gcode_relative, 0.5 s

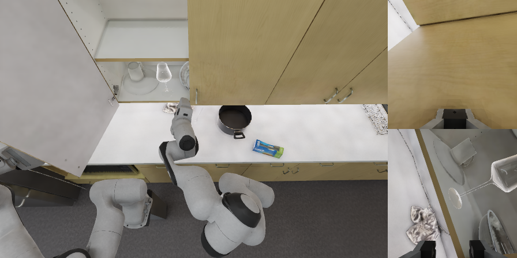R 397 31 413, 88 20 -44, 48 -34 81, 32. L 134 531 564, 54 -81 -23, 10 -21 97, 0. Camera -160 -46 1230, 48 -1 -88, -1 -100 1

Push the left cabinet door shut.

T1 G91 G1 X3.3 Y-5.5 Z-57.0 A-8.5 B11.8 C13.7 S31.8
T2 G91 G1 X5.3 Y-30.9 Z-8.4 A0.1 B0.6 C-0.4 S0.0
